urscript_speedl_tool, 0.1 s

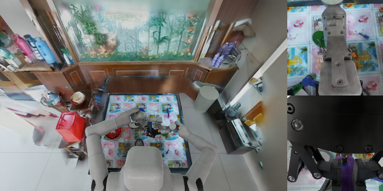R 48 1158 492, -87 49 0, 0 0 100, 16. L 82 1064 491, 48 88 -2, -3 0 -100, 11. Camera 1237, 1 77 64, 100 -1 0

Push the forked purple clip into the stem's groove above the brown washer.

speedl(in_tool([0.000, 0.000, 0.000, 0.00, 0.00, 0.00]), a=5) # right
rq_move(255) # right
speedl(in_tool([-0.021, -0.001, -0.013, 0.00, 0.00, 0.00]), a=5) # left
rq_move(255) # left
